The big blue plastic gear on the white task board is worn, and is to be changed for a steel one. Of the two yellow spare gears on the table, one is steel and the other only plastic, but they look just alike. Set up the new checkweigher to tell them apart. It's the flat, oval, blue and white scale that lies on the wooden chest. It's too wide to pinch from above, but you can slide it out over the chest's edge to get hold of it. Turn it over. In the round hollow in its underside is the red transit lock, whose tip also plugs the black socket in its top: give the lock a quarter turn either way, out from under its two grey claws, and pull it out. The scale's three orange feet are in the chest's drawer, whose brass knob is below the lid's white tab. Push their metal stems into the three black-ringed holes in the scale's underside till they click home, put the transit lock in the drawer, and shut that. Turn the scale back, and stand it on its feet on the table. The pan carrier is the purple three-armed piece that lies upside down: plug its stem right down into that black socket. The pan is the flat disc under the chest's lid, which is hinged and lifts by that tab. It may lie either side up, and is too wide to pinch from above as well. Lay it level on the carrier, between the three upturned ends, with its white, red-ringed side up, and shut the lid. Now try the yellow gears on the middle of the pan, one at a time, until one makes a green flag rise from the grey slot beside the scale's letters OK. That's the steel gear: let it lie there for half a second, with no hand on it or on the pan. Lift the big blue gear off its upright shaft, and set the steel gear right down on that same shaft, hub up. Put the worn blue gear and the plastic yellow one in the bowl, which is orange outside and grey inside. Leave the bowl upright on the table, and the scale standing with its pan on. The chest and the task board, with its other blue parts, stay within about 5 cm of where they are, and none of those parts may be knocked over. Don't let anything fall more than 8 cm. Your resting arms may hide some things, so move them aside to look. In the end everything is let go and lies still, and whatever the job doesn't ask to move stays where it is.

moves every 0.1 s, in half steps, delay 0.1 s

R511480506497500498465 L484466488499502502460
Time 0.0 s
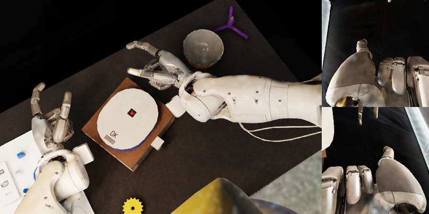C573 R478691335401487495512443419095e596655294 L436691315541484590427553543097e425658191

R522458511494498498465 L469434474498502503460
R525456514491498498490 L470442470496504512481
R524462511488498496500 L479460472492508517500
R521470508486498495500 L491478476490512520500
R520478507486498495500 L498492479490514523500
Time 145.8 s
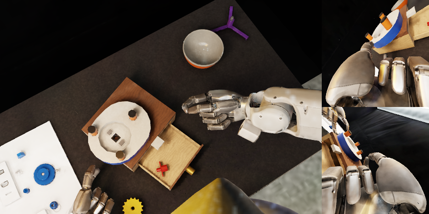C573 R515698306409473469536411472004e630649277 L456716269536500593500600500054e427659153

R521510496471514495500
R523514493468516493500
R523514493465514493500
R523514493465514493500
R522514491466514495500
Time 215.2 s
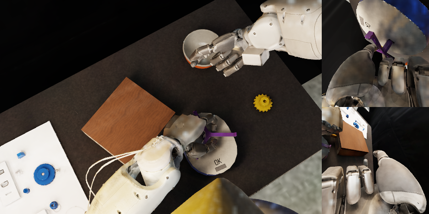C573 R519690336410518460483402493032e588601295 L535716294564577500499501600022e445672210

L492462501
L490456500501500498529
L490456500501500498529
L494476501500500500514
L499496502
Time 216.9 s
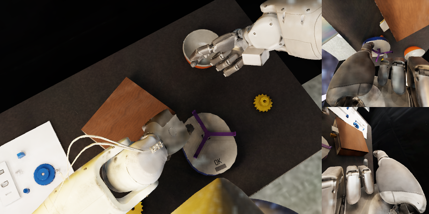C573 R519690336410518460483402493032e588601295 L504697286491599513554493584050e427640212

L477490497503504512500e494484495
L496498499
hold
hold
hold
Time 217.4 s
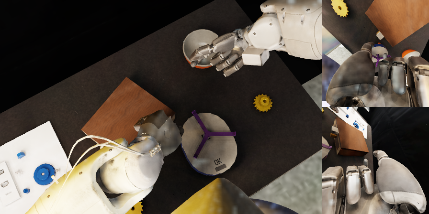C573 R519690336410518460483402493032e588601295 L498695285482597516557497582050e426635212

L498536503e503512502
L493602510e513534510
L494612505e514536511
L498554499e506516505
L500510500
hold
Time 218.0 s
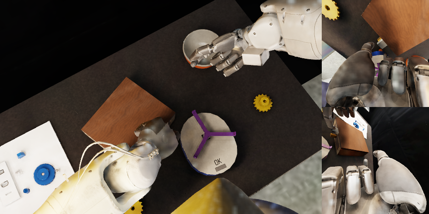C573 R519690336410518460483402493032e588601295 L497712286482597516557497582050e428640213

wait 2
L499510504
L500522507
L500528507501498498500
L499524504e508490513
L498524503e508484516
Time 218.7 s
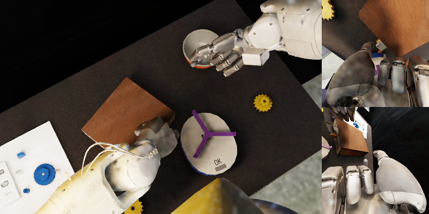C573 R519690336410518460483402493032e588601295 L497717288482597517556496583050e429642214

L498524506
L499520502
L500508500500500500495
L503502500502500501495e506484512
L503502500500500500491e504484511
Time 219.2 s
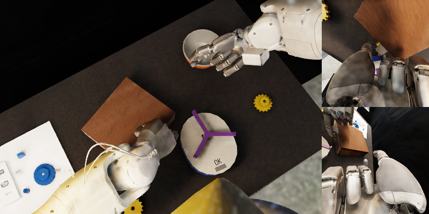C573 R519690336410518460483402493032e588601295 L497721288482597517556496583048e430641216

L502500501500500500491
L501500498500500500491
L501500498500500500491
L498500499499500502491
L497500500499500502491
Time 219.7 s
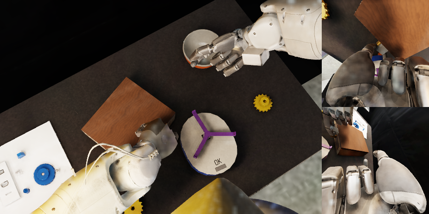C573 R519690336410518460483402493033e588601295 L497721288482597517556496582029e430639217

L496482502503500502491
L496462502505500504495
L492454504504498505495
L491454506505498506495
L488456506506500505505
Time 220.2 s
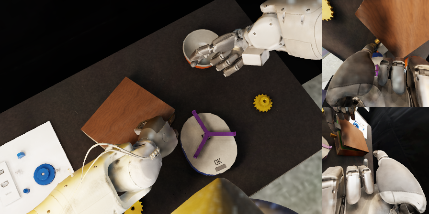C573 R519690336410518460483402493033e588601295 L497713289479596520556495582029e429635217

L487456508506500505500e495464496
L484458511505498506500e497462498
L483458512505498506500
L480456513505498506500
L479458514506498505500
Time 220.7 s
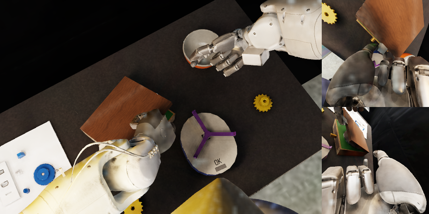C573 R519690336410518460483402493033e588601295 L494702291475594524557494582028e428627215

L476460515506500505500
L475462516505500506500
L474464518505498506500
L473464519505498506500
L469464521506498505500
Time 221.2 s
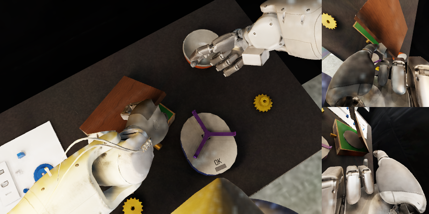C573 R519690336410518460483402493033e588601295 L488691295471591529557493582027e426621213

L469466521506498505500
L468468523505498506500
L465470523505498506500
L463472525508498506500
L463474525508496506505
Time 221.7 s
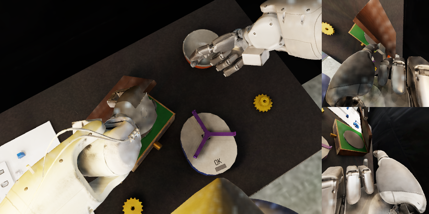C573 R519690336410518460483402493033e588601295 L481683300467588533557491582027e426616211

L468480523505496506500e504476498
L473486519504498505500e504476501
L475488516
L482492511503498502500
L482494511
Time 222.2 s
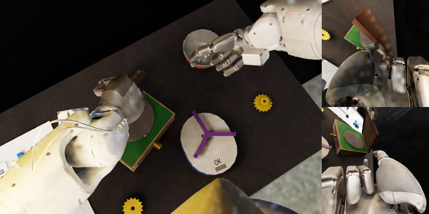C573 R519690336410518460483402493033e588601295 L475678305464586536557490582026e426612210

L476492515504498505500
L475492516504500505500
L482496511
L482496511503498502500e506484502
L478494513e506480502
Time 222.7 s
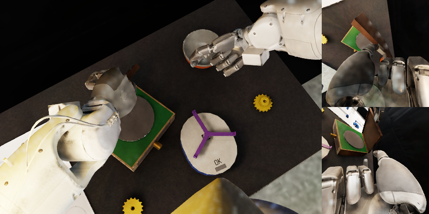C573 R519690336410518460483402493033e588601295 L470676308462584538557489582025e426611210

L475494516502498504500
L482498511
L482498511503500502500
L479498514
L478498516502498504505
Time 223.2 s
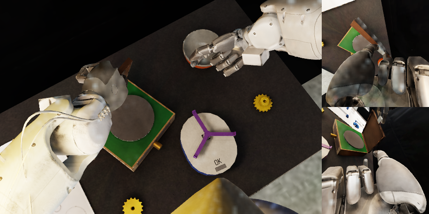C573 R519690336410518460483402493033e588601295 L465674312460582540556488582025e427609211

L482500511e508486506
L483500510502500501500e509484504
L479500514503500502500
L478500516
L484502511500498503500
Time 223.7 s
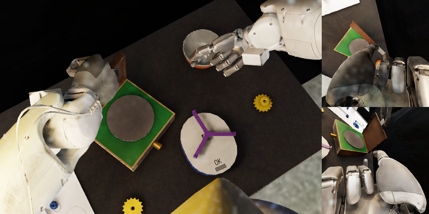C573 R519690336410518460483402493033e588601295 L460673316457580542556487582024e429607212

L484502511502498504500
L479502514
L475502516503500502500
L484502511e510486507
L483504512503498502500e511484508
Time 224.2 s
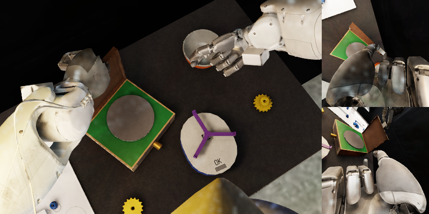C573 R519690336410518460483402493033e588601295 L455673320455578543556487582024e429607213

L479504514502498504500
L478504516502500504500
L484504511
L492502504502500501531
L497502500500500500531
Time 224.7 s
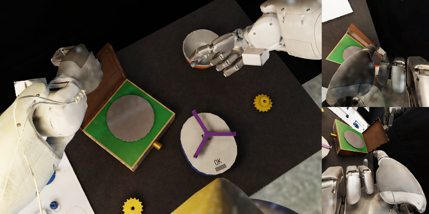C573 R519690336410518460483402493033e588601295 L451674323453576545556486582029e431606215

L500502500500500500517
hold
hold
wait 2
L510484490
L520466480
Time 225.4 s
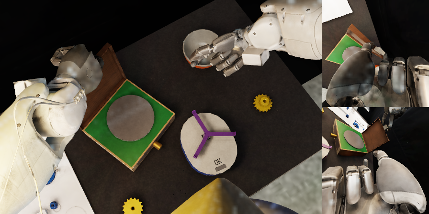C573 R519690336410518460483402493033e588601295 L451674323453576545556486582050e431605214

L516448482504498505500e504458481
L511436486507498510500e509454482
L507426490511496516500
L505420494512496517500
L502452497508498509500
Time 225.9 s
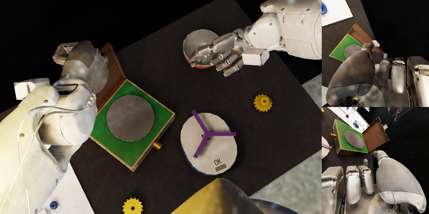C573 R519690336410518460483402493033e588601295 L455658319446569548556486582050e432596210

L500488500
hold
hold
hold
L501504498498500499500e500500500
L510516497496502492500e500502503
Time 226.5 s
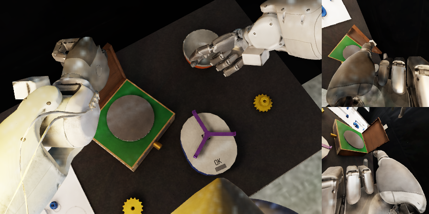C573 R519690336410518460483402493033e588601295 L455654318444567550556486582050e433594208

L522532491495502484500e499504504
L532544487493502477500e500508507
L540554483492500471500e498510509
L546560479489498464500e500512510
L550564477489496459500e500512510
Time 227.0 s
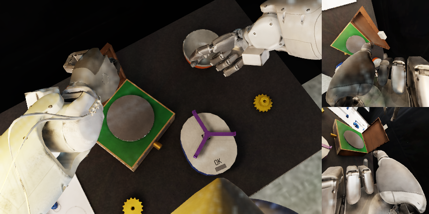C573 R519690336410518460483402493033e588601295 L463665315460580545552480583050e432596210

L549566475489492454500e500514513
L549564472489486452500e499516512
L545560474489480449500e500518513
L537558475489474449500e500520513
L525556477489468452500e500520513
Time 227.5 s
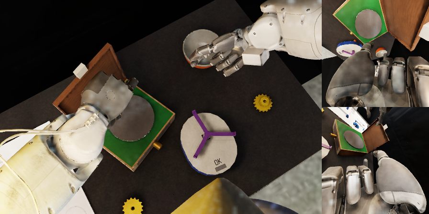C573 R519690336410518460483402493033e588601295 L476682308496594533528469591050e432600213

L514554478488462453500e500520513
L503554480488458456500e500520513
L490556480489454459500e500520513
L478556479488452466500e502520511
L471556475489450472500e502518511
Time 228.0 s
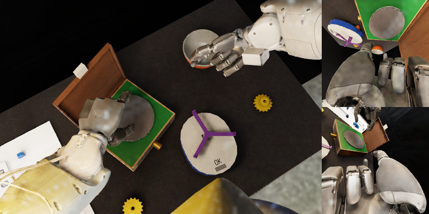C573 R519690336410518460483402493033e588601295 L477697303525593527478478595050e433606217

L465554473488452476500e501518508
L462552471487454480500e501516508
L463548469489458484500e501514508
L465542471490464490500e501512506
L469534474492472494500e499510504
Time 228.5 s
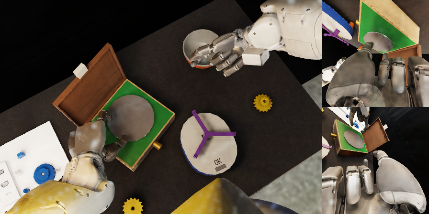C573 R519690336410518460483402493033e588601295 L467711295530591530437495578050e433610219

L477524480494480495500e500508503
L487514488497488498500e500504503
L495504496e502502501
hold
hold
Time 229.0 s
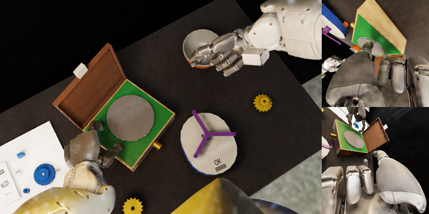C573 R519690336410518460483402493033e588601295 L463716291529591530428500569050e433612220

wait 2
R490496493496494505500e508510503
R473484479488486513500e523532510
R471472475482482517500e533546513
R485476486488486513500e527536508
R498492496496494505500e512516504
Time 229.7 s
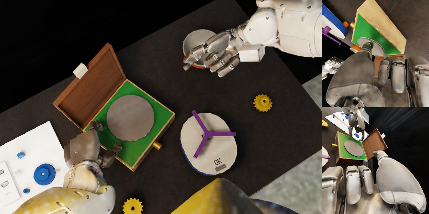C573 R514686332414506450493400500033e592606297 L463716291529591530428500569050e433612220

R501500498
hold
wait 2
R497506498e499506502
R487518490499498502500e499518504
R479536482496496502500e500536510
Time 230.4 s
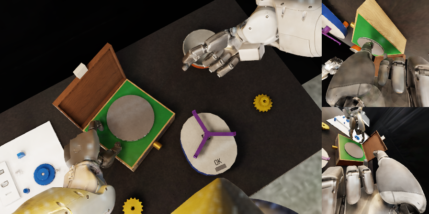C573 R513686331415504448494400501033e593610297 L463716291529591530428500569050e433611220

R475550476e504552511
R472560474496498502500e507562510
R472564474496500505500e510572507
R477568478498504503500e513576502
R484568488500508503500e518576496
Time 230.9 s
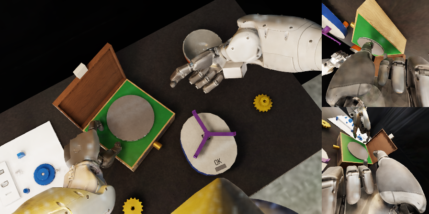C573 R506700325416501446497400504033e595625299 L463716291529591530428500569050e433611220

R494566495502510501500e522574491
R503562502503514500500e525570487
R512558511503516500500e526562482
R518552516504514498500e523552483
R521544516504514498500e520540483
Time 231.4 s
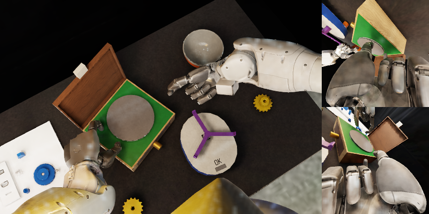C573 R506717325410502456498400501033e601643297 L463716291529591530428500569050e433611220

R519532514504512498500e518528486
R514518508501506498500e512516491
R506508502e502506497
R502502501
hold
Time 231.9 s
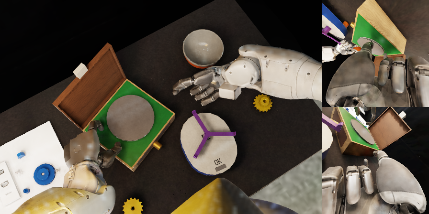C573 R509722328407504462496400499033e604648294 L463716291529591530428500569051e433612220

hold
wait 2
L500504500
L503506500
L503508500
L502508501
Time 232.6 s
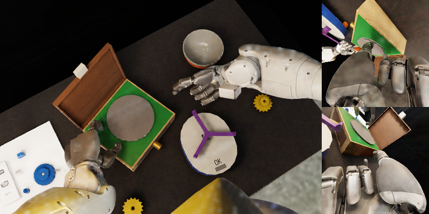C573 R509722328407504462496400499033e604648294 L463716291529591530427500569051e433612220

L504506501e512496514
L503504500e515492514
L502504501
L502506501
L503508500
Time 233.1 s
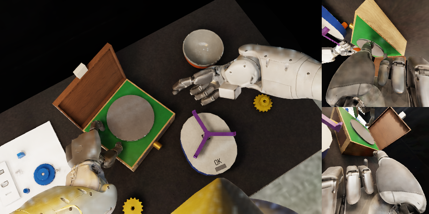C573 R509722328407504462496400499033e604648294 L463718292529591530427500569051e435612222

L504506501
L504506501
L502504501
L500504500
L501506498e510498510
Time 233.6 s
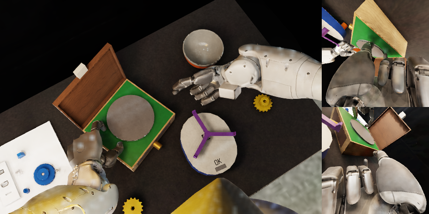C573 R509722328407504462496400499033e604648294 L464719292529591530427500569051e436613223

L501508498e512498511
L502506501
L500508500
L501508498
L501504498
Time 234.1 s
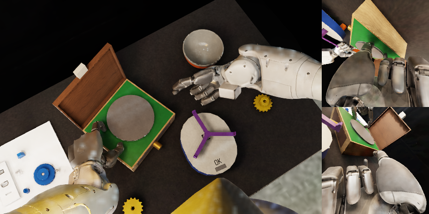C573 R509722328407504462496400499033e604648294 L464721292529591531427500569051e437613225

L500500500
L500500500
hold
hold
hold
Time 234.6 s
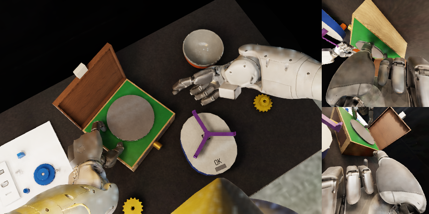C573 R509722328407504462496400499033e604648294 L464720292529591530428500569051e437613225

hold
L507500508
L515498516
L518500519
L517502520
L517502520
L513502512
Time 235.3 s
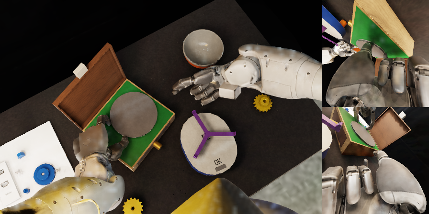C573 R509722328407504462496400499033e604648294 L467720297529591531428500569051e440614227

L513502512
L517502518e521500518
L517502520e526500519
L515502514
L515502514
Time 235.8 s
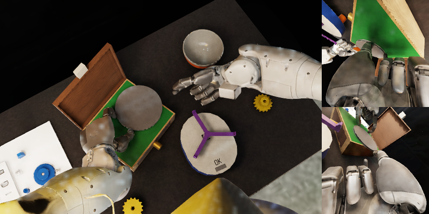C573 R509722328407504462496400499033e604648294 L471720302529591531427500569051e444615231

L517502518
L518504519
L514504515
L497468490
L485432471
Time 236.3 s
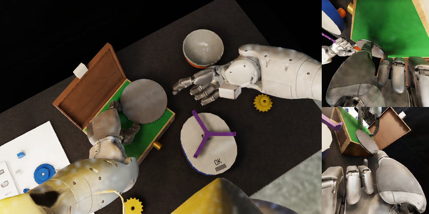C573 R509722328407504462496400499033e604648294 L474719305529591530428500569051e446614232

L482414474
L488414473e499416462
L489416472e506416459
L491414473
L494450485
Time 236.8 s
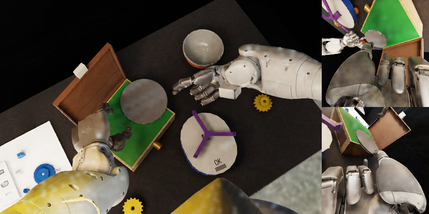C573 R509722328407504462496400499033e604648294 L471697297529591530428500569051e444595223

L496488499
hold
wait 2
R488502496
R476502495
R478502496
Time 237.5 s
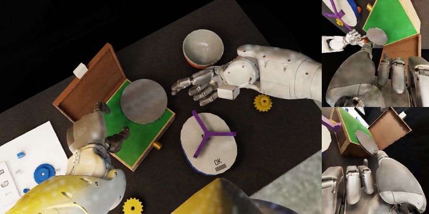C573 R507722327408504462496400499033e603649294 L471693296529591530428500569051e444591219

R479502494
R475502493
R484502495e483488510
R484502495e483486510
R476498495
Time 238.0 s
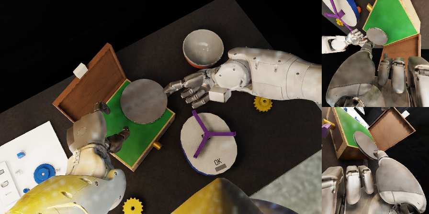C573 R502723326407503462496400500033e599648296 L471693296529591530428500569051e444591219

R485502496
R495502504501500498466
R497502508501500498466
R498500503500500500495
hold
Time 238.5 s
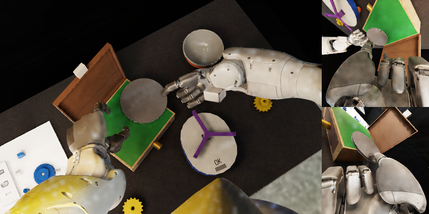C573 R499723326408504462496400499005e597647297 L470693296529591530428500569051e444591219

R504462501
R508426503
R508412509e533440503
R510412507e530438500
R506450505
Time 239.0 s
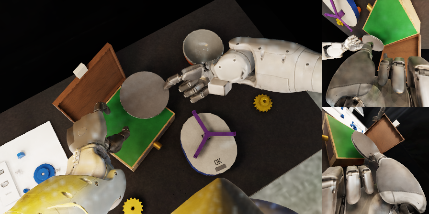C573 R500708326408504462496400500005e602640297 L471693296529591530428500569051e444591219

R503488502
hold
hold
hold
R498494496518498503497 L499496494496492485483
R498488493532496507497 L496494489492484471483
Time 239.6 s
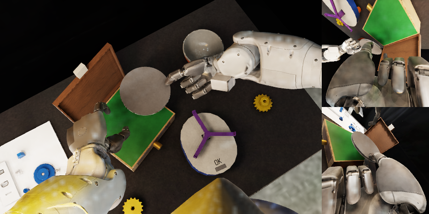C573 R501704326408504462497400496005e604636296 L470693296530590530427502568046e443591218

R499486492536494509497 L494492488491482468494
R497486490536494509497 L493492490490482470500e476504472
R497484490534494508497 L493492490490482470500e479502474
R499484492535494507497 L496492489493484470500
R497486490537496508497 L494492488491484468500
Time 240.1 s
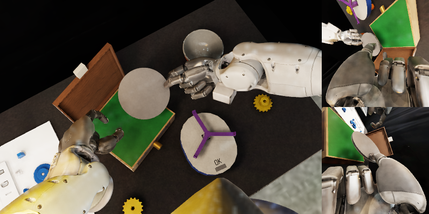C573 R500700324409511459505407464005e609635295 L469691293550581529421530554034e434594210

R497486490536496509497 L494492488490482470500
R497486490536494509497 L493492490490482470500
R497484490536494509497 L494494488490484470500
R497484490534494508497 L494492488491482468500
R497486490535494507497 L493492490491482468500e484510475
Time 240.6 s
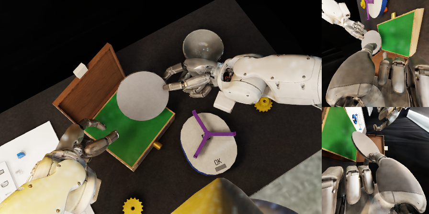C573 R499696321410517459515425436005e612634293 L467689290567567532427556538034e427599201

R497486490537494508497 L493494490490484470500e488508479
R497484490536494509497 L493492490490484470500
R497486490536494509497 L494492488490482470500
R498486489537494508497 L494492488491482468500
R498486489534494508497 L494494488491482468500
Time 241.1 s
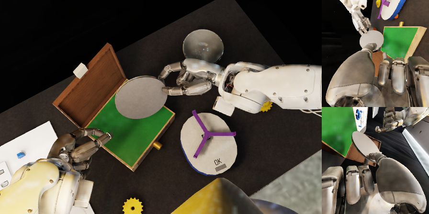C573 R498692318411524461524453415005e613634293 L466687287579548539442579520034e422602194

R497486490534494508497 L494494488490482470500
R497486490537494508497 L494492488490484470500
R498486489536494509497 L493492490490484470500e494506481
R497486488534494508497 L493494490490482470500e496504482
R497486488535494507497 L493492490490482470500
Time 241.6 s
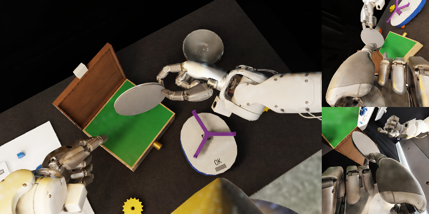C573 R498688316411530466531486406005e614634293 L464686283583528548465594504034e419607188

R496484489537492508497 L492494487490482467500
R497486490536492509497 L494492488491484468500
R497486490536494509497 L494492488490484470500
R497488488536494509497 L494494488490482470500
R497486490536494509497 L494494488490482470500e499502484
